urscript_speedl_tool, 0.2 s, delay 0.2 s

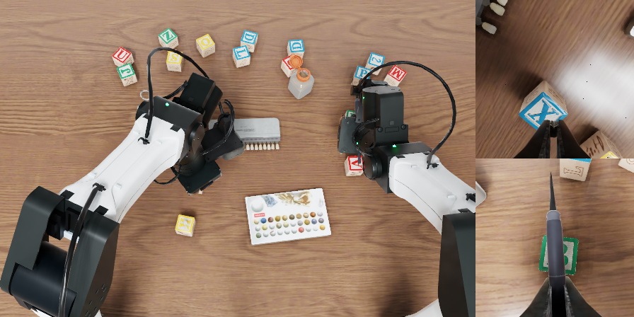R 249 848 394, 2 78 62, 100 1 -4, 8. L -54 840 285, 13 99 2, 55 -5 -83, 7. Camera 910, 2 93 35, 100 -2 0

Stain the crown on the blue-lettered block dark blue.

speedl(in_tool([-0.008, -0.001, 0.014, 0.01, 0.04, 0.01]), a=5) # right
rq_move(255) # right
speedl(in_tool([-0.002, -0.001, 0.023, -0.01, 0.02, -0.01]), a=5) # left
rq_move(255) # left
